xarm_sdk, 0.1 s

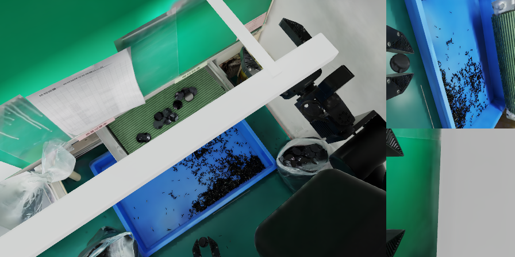R 438 -223 609, 99 6 14, 5 -100 5, 103. L 128 109 86, 73 -28 -62, -36 -93 1, 31. Camera 172 120 1214, 25 -17 -95, -56 -83 0
right.set_servo_cartesian([437.8, -223.2, 609.4, 20.0, -81.7, 163.0])
right.set_gripper_position(850)
left.set_servo_cartesian([127.9, 109.1, 85.7, 179.4, -51.7, -20.3])
left.set_gripper_position(259)

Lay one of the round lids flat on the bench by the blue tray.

right.set_servo_cartesian([437.7, -223.1, 609.2, 20.1, -81.8, 162.9])
left.set_servo_cartesian([125.9, 109.9, 43.7, 179.7, -51.8, -20.6])
left.set_gripper_position(207)
